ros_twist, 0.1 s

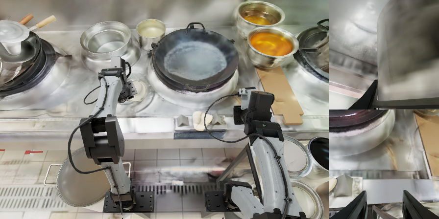R 306 -267 226, 74 -18 -65, -5 -97 22, 43. L 427 228 164, 34 -1 -94, 39 -91 15, 12. Camera -111 40 859, 56 2 -83, -1 -100 -3

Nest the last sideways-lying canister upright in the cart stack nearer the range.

right_twist: {linear: {x: 0.061, y: 0.149, z: 0.026}, angular: {x: -0.03, y: -0.28, z: 0.26}}
right_gripper: {position: 0.044}
left_twist: {linear: {x: -0.056, y: -0.084, z: 0.006}, angular: {x: -0.21, y: 0.14, z: 0.06}}
left_gripper: {position: 0.000}
